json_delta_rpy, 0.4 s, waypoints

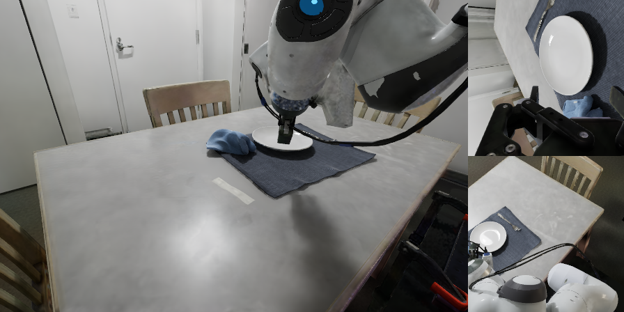R 510 70 144, 50 -65 -57, -35 45 -82, 88. Camera 190 518 312, 66 -59 -47, -64 -76 5

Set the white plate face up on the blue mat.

{"done": true}
